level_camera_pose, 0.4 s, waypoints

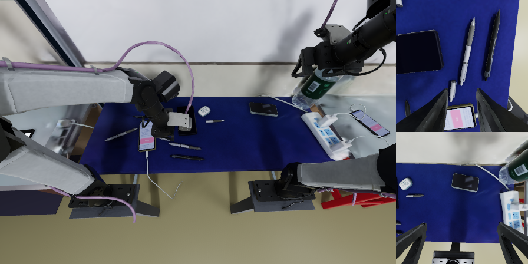R 337 261 372, -3 90 44, 100 1 6, 90. L -95 470 288, 23 97 1, 1 1 -100, 36. Camera 563, 1 85 53, 100 -1 0
R584565343497590544600501506090 L476618322523597501501501400036

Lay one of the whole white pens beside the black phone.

L484629320525597494483499402036
